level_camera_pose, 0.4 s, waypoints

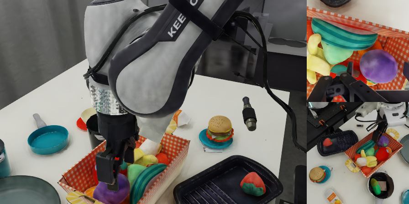R -64 436 440, 0 100 -2, -31 -2 -95, 80. Camera 556, 0 52 86, 100 0 0
R484609360500600498469498405080

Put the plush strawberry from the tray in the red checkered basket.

R502601364500600499469499405079
